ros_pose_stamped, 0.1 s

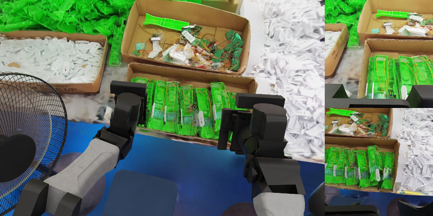R 335 -203 230, 74 -2 -67, -1 -100 1, 74. L 467 82 105, 87 -3 -48, -4 -100 -1, 37. Camera 49 -12 891, 47 1 -88, 5 -100 2
right_pose: {position: {x: 0.3353, y: -0.2034, z: 0.2297}, orientation: {x: 0.914, y: -0.003, z: 0.406, w: 0.007}}
right_gripper: {position: 0.0740}
left_pose: {position: {x: 0.4674, y: 0.0819, z: 0.1046}, orientation: {x: 0.861, y: -0.020, z: 0.508, w: 0.008}}
left_gripper: {position: 0.0373}

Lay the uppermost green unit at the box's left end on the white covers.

right_pose: {position: {x: 0.3353, y: -0.2034, z: 0.2296}, orientation: {x: 0.914, y: -0.003, z: 0.406, w: 0.008}}
left_pose: {position: {x: 0.4999, y: 0.0781, z: 0.1118}, orientation: {x: 0.853, y: -0.029, z: 0.521, w: 0.018}}
left_gripper: {position: 0.0385}
